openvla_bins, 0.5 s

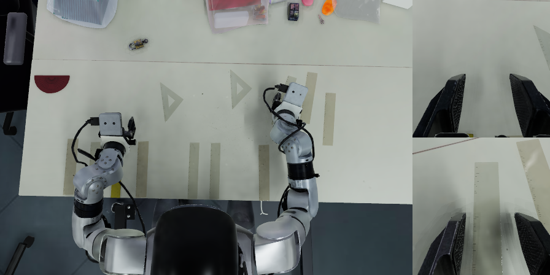R 235 -116 867, 26 -59 77, 94 34 -5, 45. L -222 -46 798, -1 -68 73, 100 0 2, 41. Camera 857, 2 -14 -99

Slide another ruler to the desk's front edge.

128 128 128 127 128 127 137 128 128 128 128 128 128 127
